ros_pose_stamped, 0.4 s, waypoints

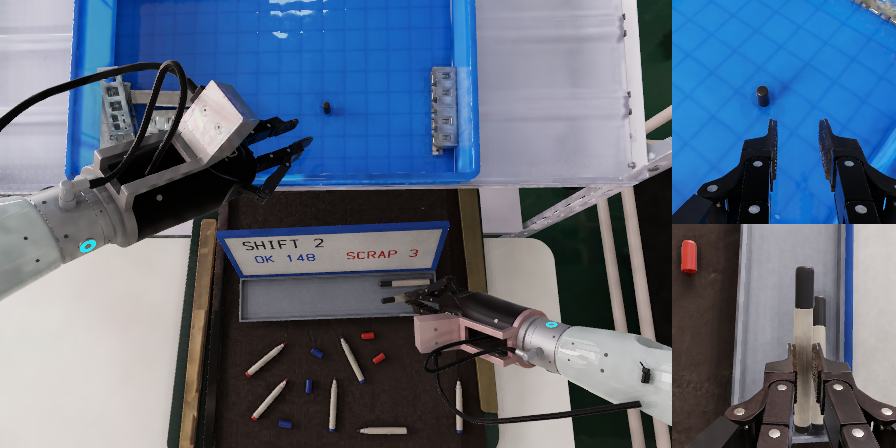R 493 -74 112, 22 53 -82, 94 11 33, 9. L 674 106 391, 59 -56 -58, -74 -66 -11, 24. Camera 452 25 871, 22 6 -97, 5 -100 -5
right_pose: {position: {x: 0.4934, y: -0.0737, z: 0.1120}, orientation: {x: -0.599, y: -0.741, z: -0.291, w: 0.084}}
right_gripper: {position: 0.0093}
left_pose: {position: {x: 0.6736, y: 0.1055, z: 0.3914}, orientation: {x: 0.801, y: -0.386, z: 0.436, w: 0.140}}
left_gripper: {position: 0.0240}

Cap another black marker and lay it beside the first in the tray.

right_pose: {position: {x: 0.4977, y: -0.0711, z: 0.1018}, orientation: {x: -0.624, y: -0.743, z: -0.231, w: 0.071}}
right_gripper: {position: 0.0000}
left_pose: {position: {x: 0.6941, y: 0.0965, z: 0.3793}, orientation: {x: 0.825, y: -0.344, z: 0.431, w: 0.123}}
left_gripper: {position: 0.0237}
